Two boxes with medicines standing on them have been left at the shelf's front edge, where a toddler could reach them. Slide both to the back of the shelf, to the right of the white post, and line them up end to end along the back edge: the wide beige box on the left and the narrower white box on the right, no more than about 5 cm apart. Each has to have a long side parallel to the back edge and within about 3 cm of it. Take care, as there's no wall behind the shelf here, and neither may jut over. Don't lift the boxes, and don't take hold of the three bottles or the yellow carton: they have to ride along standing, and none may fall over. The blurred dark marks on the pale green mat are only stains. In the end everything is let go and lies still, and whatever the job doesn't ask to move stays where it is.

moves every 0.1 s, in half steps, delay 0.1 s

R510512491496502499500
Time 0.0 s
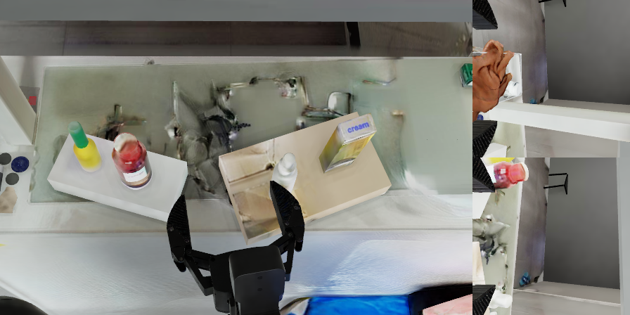C567 R501674318482527595598501519106e516622179 L389674314512527596599499488105e375620176

R522524483493502498500
R538540473489504497500e549474503
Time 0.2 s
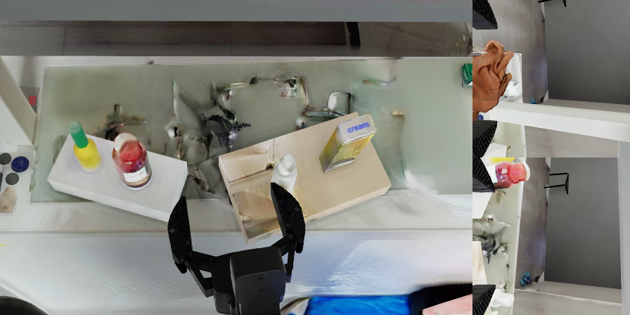C567 R502675317482528594598501518106e517621179 L389674314512527596599499488105e375620176

R545550469485506498500e564470507
R538548471484504496500
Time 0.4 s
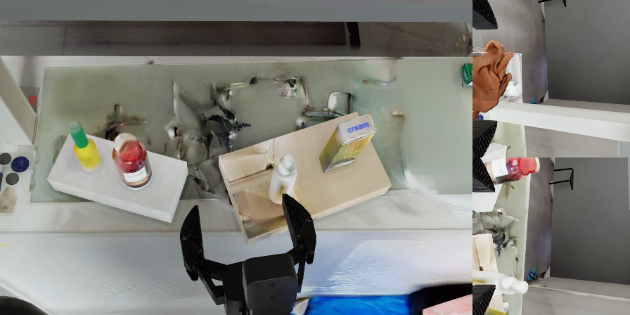C567 R507681314485533593599501515106e522618179 L389674314512527596599499488105e375620176

R541548474484504496500
R547552477484506496500e547484512
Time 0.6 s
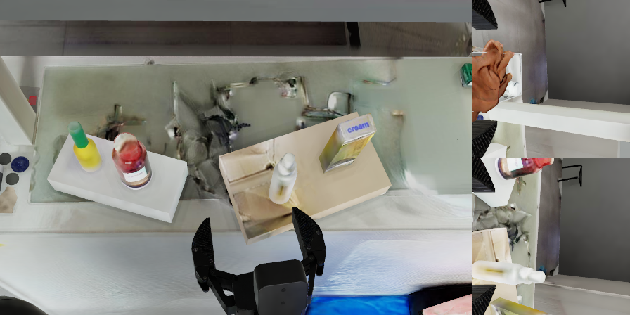C567 R509684312486537592599501514106e525616179 L389674314512527596599499488105e375620176

R548554478484506496500e556484516
R543554482482504497500
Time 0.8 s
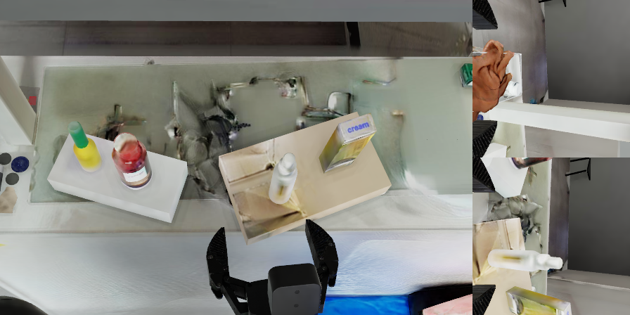C567 R515690309490543590599500511106e530615181 L389674314512527596599499488105e375620176

R548558487481506497500
R550554493482506497500
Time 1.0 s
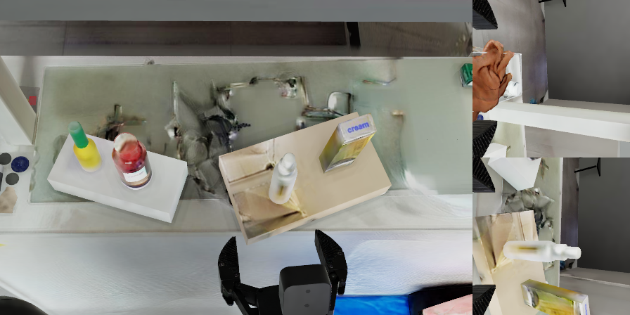C567 R519695308491548587600501510106e532615182 L389674314512527596599499488105e375620176

R544546500485506498500
R537538506487506497500e528514519
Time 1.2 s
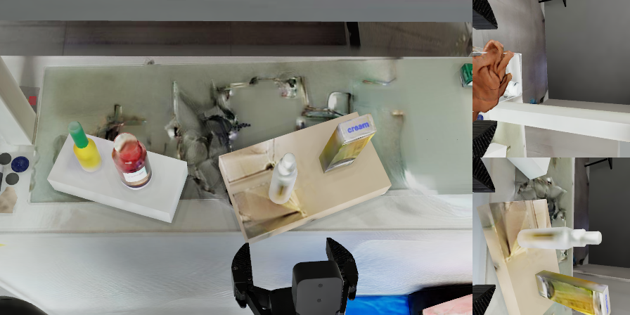C567 R523700307493554584600501508106e534616183 L389674314512527596599499488105e375620176

R531530508489504499500e526514518
R524524506491502498500
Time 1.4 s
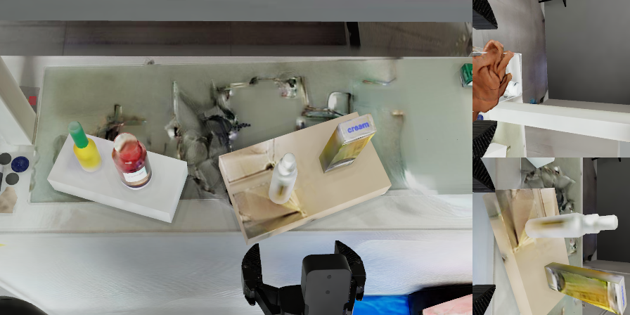C567 R527705307495558581600501505106e537618185 L389674314512527596599499488105e375620176

R520520505493502498500
R514512505
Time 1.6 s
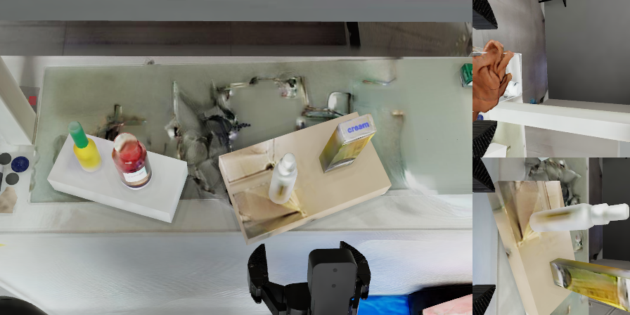C567 R528706307496560580600500505106e538618186 L389674314512527596599499488105e375620176

R512510505496502499500
R512512505
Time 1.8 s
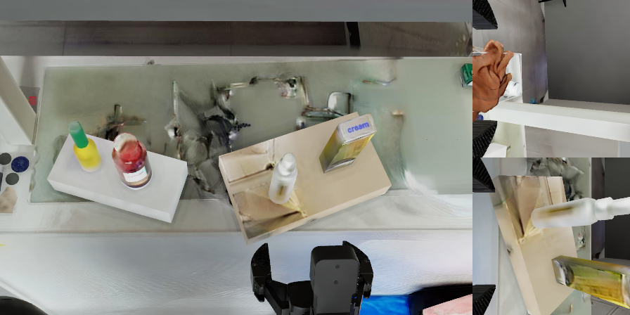C567 R530708308497561579600500504106e538619186 L389674314512527596599499488105e375620176

R510510508496502499500
R512512505
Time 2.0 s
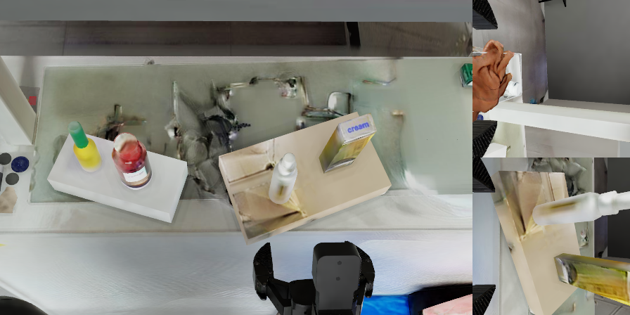C567 R531709308497563578600500503106e539620187 L389674314512527596599499488105e375620176

R512510507496502499500
R510508506
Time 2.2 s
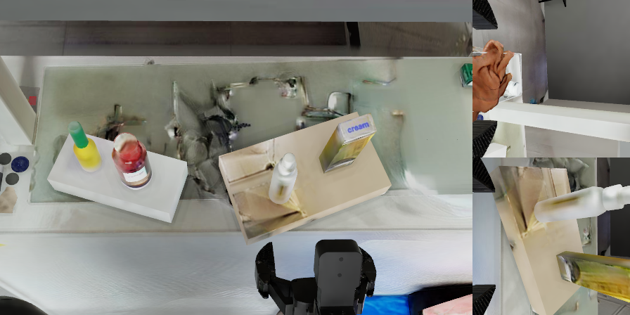C567 R532710308498564577600500502106e539621188 L389674314512527596599499488105e375620176

R505502505
hold
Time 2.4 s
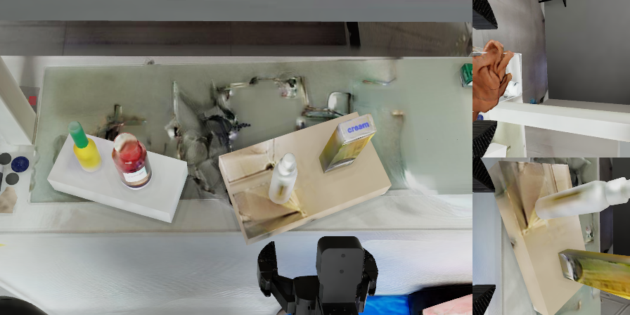C567 R532711309498564577600500502106e540622188 L389674314512527596599499488105e375620176

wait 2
R507506509500498500500
R509514516500496500500
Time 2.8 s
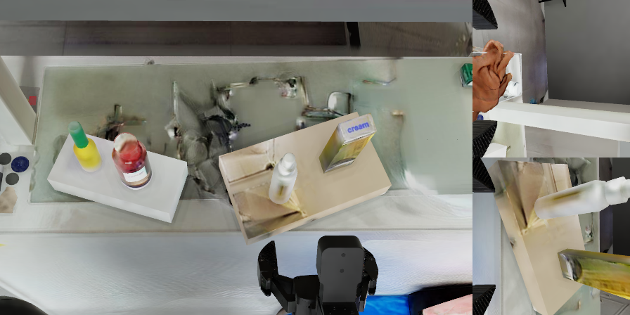C567 R533711309498564577600500502106e540623189 L389674314512527596599499488105e375620176

R504512522
R498506523
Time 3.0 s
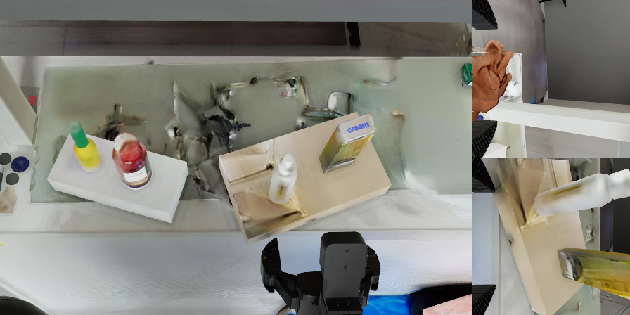C567 R533712311497564577600500504106e541624190 L389674314512527596599499488105e375620176

R487502522
R479502522
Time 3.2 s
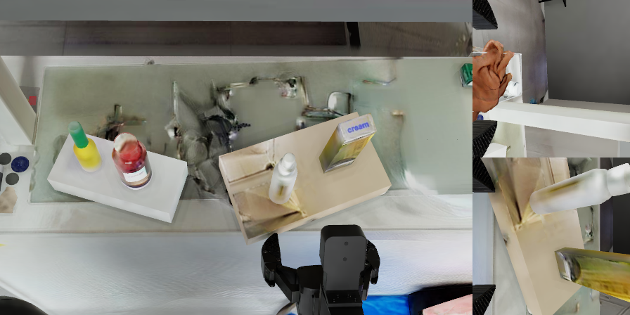C567 R533713313497564577600500504106e542626191 L389674314512527596599499488105e375620176

R472500526
R469496529
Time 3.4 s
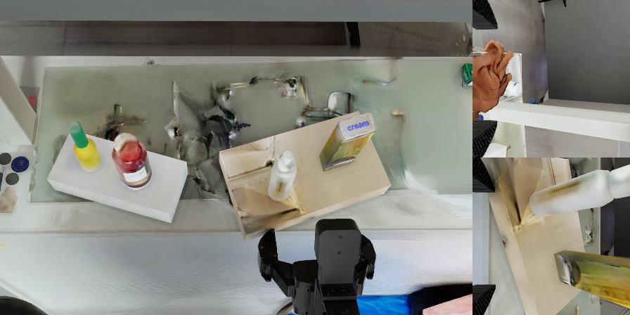C567 R532713315498565576600500503106e542628193 L389674314512527596599499488105e375620176

R471496531
R471496531
